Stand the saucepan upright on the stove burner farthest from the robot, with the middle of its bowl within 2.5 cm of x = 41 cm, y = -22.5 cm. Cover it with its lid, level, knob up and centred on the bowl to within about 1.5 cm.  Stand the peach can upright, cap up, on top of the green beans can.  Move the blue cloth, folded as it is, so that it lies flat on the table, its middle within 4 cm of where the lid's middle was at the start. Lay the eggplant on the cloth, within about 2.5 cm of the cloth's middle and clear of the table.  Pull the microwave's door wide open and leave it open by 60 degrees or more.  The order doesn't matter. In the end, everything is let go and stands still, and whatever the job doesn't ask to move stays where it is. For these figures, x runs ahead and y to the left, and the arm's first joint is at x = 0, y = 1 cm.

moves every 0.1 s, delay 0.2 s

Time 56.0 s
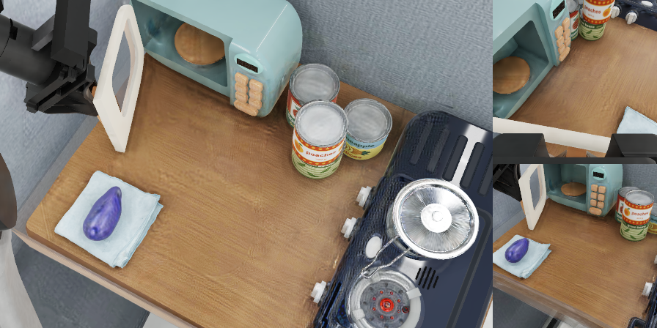C565 R450667343569572503503500400023

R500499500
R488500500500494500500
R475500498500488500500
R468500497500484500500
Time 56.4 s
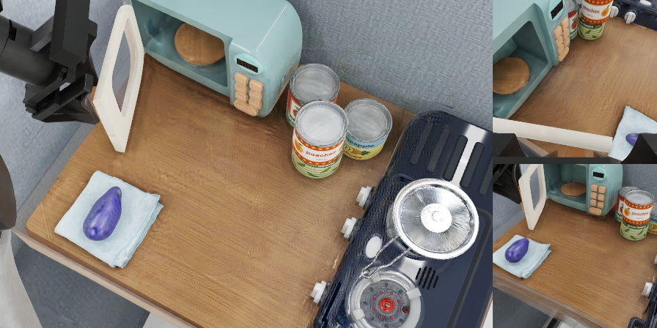C565 R450667343569572503503501400042

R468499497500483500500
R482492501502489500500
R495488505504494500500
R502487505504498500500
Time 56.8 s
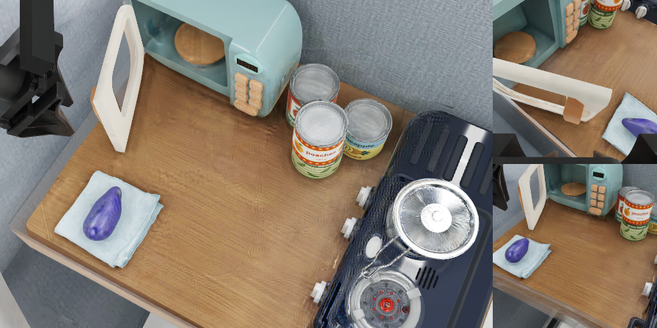C565 R440670340569572509517496402042

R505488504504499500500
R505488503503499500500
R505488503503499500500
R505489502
